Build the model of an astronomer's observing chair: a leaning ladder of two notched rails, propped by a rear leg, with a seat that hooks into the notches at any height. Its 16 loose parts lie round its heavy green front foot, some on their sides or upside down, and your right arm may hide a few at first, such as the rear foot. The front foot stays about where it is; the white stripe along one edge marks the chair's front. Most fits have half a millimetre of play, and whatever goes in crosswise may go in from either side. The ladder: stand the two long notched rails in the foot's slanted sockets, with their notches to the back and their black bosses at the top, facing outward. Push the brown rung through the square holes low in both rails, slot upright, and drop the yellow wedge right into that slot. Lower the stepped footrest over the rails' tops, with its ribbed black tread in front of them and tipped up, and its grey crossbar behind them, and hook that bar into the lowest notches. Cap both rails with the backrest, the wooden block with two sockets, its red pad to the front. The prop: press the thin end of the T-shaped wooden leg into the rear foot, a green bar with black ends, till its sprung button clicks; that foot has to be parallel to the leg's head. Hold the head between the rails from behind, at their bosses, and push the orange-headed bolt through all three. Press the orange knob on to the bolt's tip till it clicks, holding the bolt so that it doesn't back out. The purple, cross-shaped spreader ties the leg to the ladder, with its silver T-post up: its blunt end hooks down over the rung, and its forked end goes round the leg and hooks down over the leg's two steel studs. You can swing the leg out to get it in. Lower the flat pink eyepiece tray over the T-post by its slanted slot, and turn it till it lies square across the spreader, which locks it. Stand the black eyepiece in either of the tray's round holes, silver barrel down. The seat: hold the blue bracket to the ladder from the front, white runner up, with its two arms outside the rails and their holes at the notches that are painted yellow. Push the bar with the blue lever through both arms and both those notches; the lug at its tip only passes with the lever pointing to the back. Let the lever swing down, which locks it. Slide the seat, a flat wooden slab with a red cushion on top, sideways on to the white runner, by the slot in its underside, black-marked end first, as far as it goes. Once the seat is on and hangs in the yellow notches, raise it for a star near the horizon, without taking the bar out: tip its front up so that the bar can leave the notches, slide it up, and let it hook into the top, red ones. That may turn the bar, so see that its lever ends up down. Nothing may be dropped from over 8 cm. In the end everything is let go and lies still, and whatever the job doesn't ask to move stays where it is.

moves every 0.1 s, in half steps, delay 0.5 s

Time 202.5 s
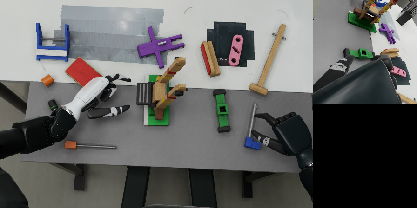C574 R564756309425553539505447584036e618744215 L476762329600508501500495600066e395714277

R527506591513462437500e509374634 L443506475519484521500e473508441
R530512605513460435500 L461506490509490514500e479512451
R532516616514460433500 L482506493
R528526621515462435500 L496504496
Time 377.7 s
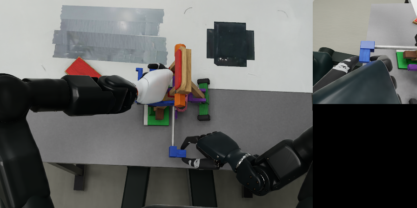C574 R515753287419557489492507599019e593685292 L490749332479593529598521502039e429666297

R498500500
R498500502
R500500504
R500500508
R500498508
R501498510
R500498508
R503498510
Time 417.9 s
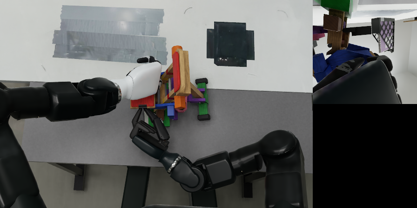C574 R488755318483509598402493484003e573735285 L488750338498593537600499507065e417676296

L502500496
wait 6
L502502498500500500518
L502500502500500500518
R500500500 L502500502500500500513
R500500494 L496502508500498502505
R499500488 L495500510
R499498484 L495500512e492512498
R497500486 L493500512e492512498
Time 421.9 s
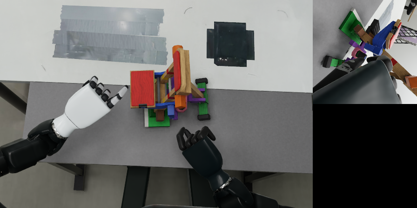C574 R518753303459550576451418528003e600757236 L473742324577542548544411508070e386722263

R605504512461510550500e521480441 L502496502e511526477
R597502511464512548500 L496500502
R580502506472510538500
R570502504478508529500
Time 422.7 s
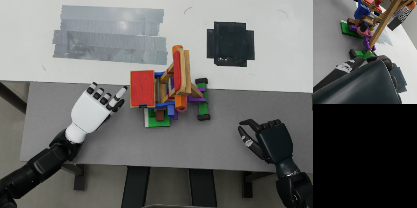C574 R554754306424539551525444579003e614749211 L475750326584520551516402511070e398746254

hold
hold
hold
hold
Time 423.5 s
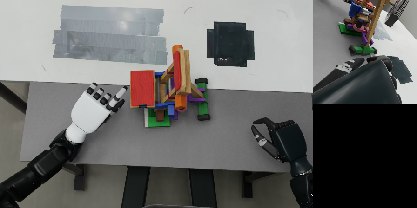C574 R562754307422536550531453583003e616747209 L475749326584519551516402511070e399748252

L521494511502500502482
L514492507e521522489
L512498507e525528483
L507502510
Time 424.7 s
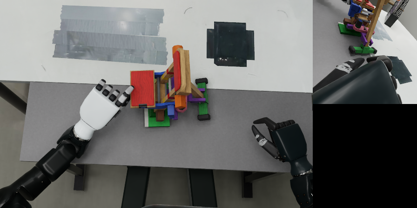C574 R562754307422536550532453583003e616747209 L480751329583521552518402512034e405753251

L498502500498500502470
L498502500498500502470
L498500500500500500490
L500502500500500500490
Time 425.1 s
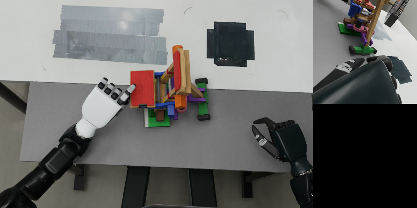C574 R562754307422536550531453583003e616747208 L482750330583521552518402511034e408754251

L500500498500500500490
hold
L502488500501500510490
L506478502501498522490
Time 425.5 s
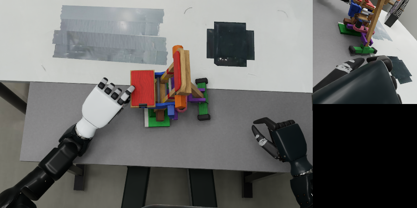C574 R562754307422536550531453583003e616747208 L482751330583522552518402512015e407754251

L506472500501500528490
L506470500501500528490
L508470498501500528490e477476511
L510472497501502528490e481478513
L512472497499502528490
L512470499501502528490
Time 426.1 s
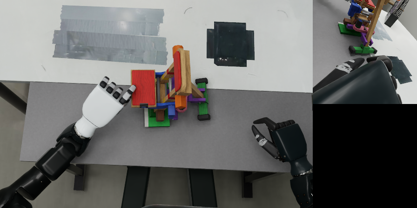C574 R562754307422536550531453583003e616747208 L482748330580529552527404512015e405752251

L514470499502502530490
L516472499502502530490
L518470499502502530490
L518470499502502530490
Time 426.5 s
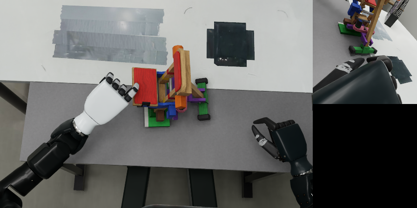C574 R562754307422536550531453583003e616747208 L484744330573545552545412513015e400747254

L518476499501502522490
L518482499503502512490
L516486499502502506490
L516488499
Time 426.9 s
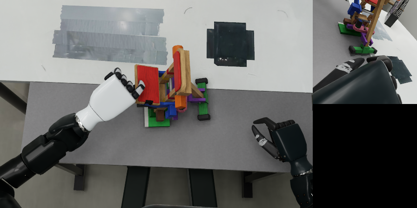C574 R562754307422536550531453583003e616747208 L486739330562559551562423514015e397740260

L518488499
L516490499
L512490499
L508492500
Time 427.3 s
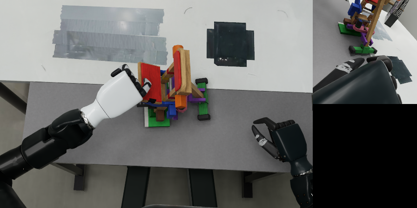C574 R562754307422536550531453583003e616747208 L488736330553567551572432514015e398735266

L506492500
L504494500
L504494500
L504494500
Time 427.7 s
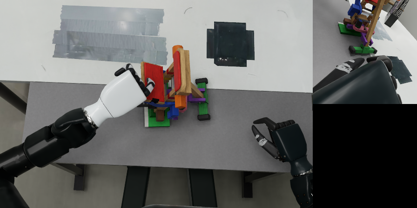C574 R562754307422536550531453583003e616747208 L490736330552568551573433514015e399735268

L504494500
L502496498
hold
hold
hold
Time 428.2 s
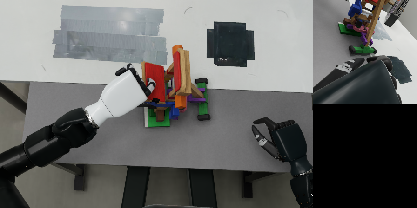C574 R562754307422536550531453583003e616747208 L491735330553568551573433514015e399735268

L500498500502500496490
L498498502502500494490
L504486500502502494490
L506474500
L508468500
L510462499
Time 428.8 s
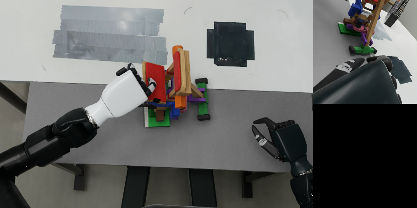C574 R562754307422536550531453583003e616747208 L491735330553568551573433513015e399735269

L510466501
L510466501
L502470502
L496472502
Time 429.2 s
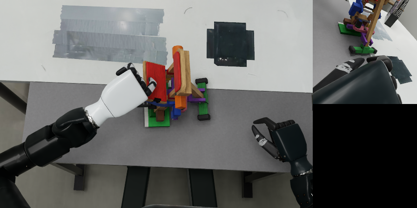C574 R562754307422536550531453583003e616747208 L492733330554567551572432513015e399734269

L488486505502498496490
L480498505502498492490
L480510503501498484490
L480518505499498480490
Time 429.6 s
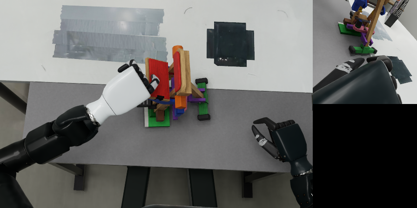C574 R562754307422536550531453583003e616747208 L493728330555566551571431513015e400732272

L482522503497498482490
L484520503499496482490
L486516503499496482490
L486516503499498484490
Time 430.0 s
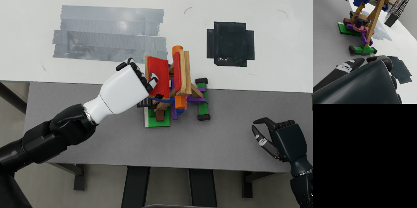C574 R562754307422536550531453583003e616747208 L492725330559563551568428511015e399732271

L486514503499498486490
L490510505499498490490
L494506502
L496500502
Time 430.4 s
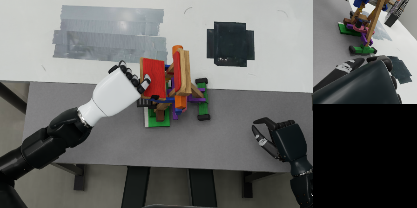C574 R562754307422536550531453583003e616747208 L489728330565556551559420512015e398737265

L496498502
L498498502
L498498502
hold
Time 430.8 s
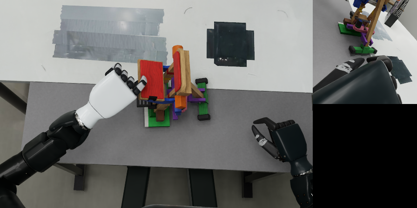C574 R562754307422536550531453583003e616747208 L488730330569551551553416512015e399741262

hold
hold
hold
hold
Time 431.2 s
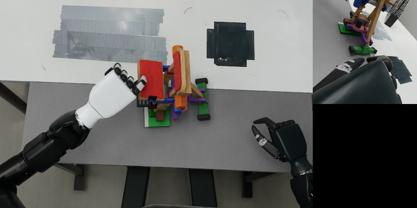C574 R562754307422536550531453583003e616747208 L488730330569550551552416512015e399741261

hold
L496510500499500488490
L492520498501500476490
L490530499498498470490
L490532499496498470490
L492532498497498472490
L492528500497498476490e532542468
L494524500497500482490e529534474
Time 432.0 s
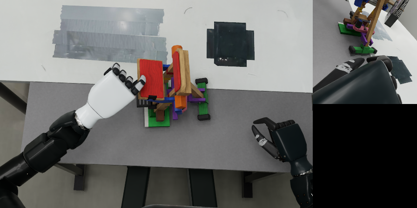C574 R562754307422536550531453583003e616747208 L488730330573545552547412510015e400743260

L496520500497500484490
L496518498497500486490
L496518498497500486490
L498516498497502488490
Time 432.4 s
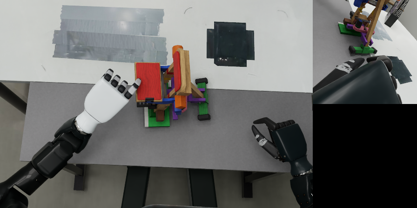C574 R562754307422536550531453583003e616747208 L486735329579530553529405510015e404751254

L500512500498502494490
L500506500
hold
hold
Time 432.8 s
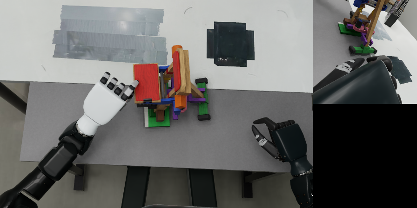C574 R562754307422536550531453583003e616747208 L485738329582521553519402510015e408755250

L500500498498500498525
L500500500498500498525
L500500500500500500513
L502502498500500500505
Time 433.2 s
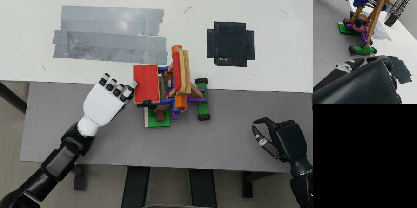C574 R562754307422536550531453583003e616747208 L484740329583518553515402510015e410757249

L502504498
hold
hold
hold
hold
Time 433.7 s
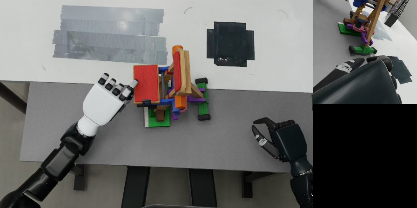C574 R562754307422536550531453583003e616747208 L484739330583518553514402510027e410757249

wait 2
R500500500500500500537 L468504498
R500500500500500500537 L434508498
R500500500500500500518 L409516493474496495500
R500500500500500500506 L403518485449494489500
L426524464439496485500
Re490510495 L446530457435496483500
Re488512495 L461534448433498482500
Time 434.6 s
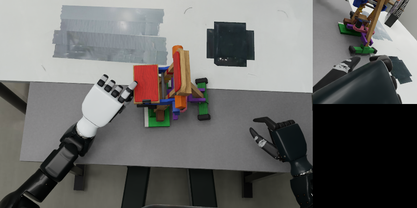C574 R562754307422536550531453583024e616747208 L482739328584516552513401509027e408756247

R498500500 L467536446433498482500
L467536446441498485500
L467536446447498489500
L465536450457498490500e481484443
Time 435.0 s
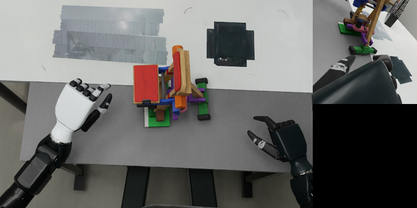C574 R562754307422536550531453583033e616747208 L466743325585525547501410545027e397751238

L462532454468498494500e485486443
L475520473482498497500
Re492508496 L491508486
Re492506496 L498500496
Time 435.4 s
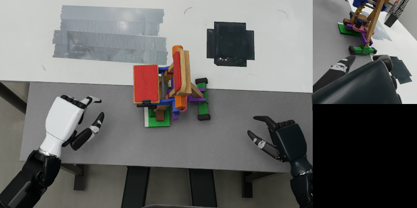C574 R562754307422536550532453583033e614748208 L460750315589530535489440579027e390747227

hold
hold
hold
hold
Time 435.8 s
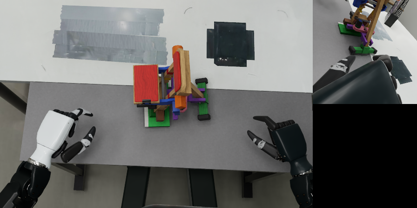C574 R562754307422536550531453583033e614749208 L454755308589533531485457589027e387745219

hold
hold
hold
hold
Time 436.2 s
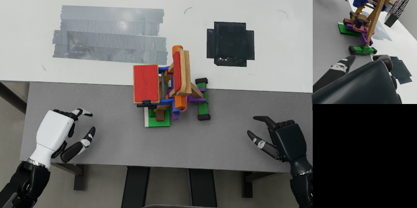C574 R562754307422536550532453583033e613749208 L454755308589533531485457589027e387744218

hold
hold
hold
hold
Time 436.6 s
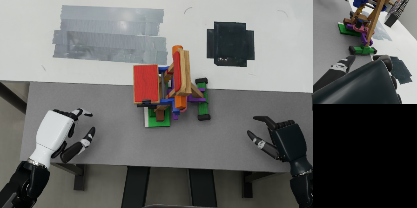C574 R561754307422536550532453583033e613749208 L454755308589533530486457589027e387744219

hold
hold
hold
hold
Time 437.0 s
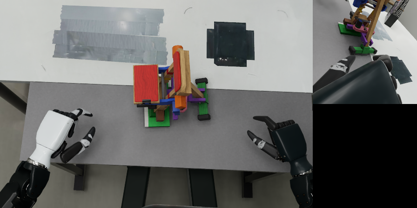C574 R562754307422536550532453583033e613749208 L454755308589533530486457589027e387744219

done
